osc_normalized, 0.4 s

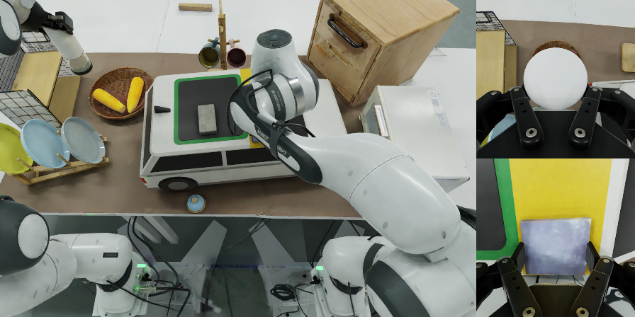R 360 -101 248, 3 1 -100, 11 -99 0, 71. L 557 472 450, 57 3 -82, 5 -100 0, 62. Camera -130 -46 979, 48 2 -88, 1 -100 -2

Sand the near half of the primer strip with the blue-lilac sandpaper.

[0.002, 0.002, -0.001, 0.001, -0.009, -0.007, 0.33, 0.000, 0.000, 0.000, 0.000, 0.000, 0.000, 0.50]
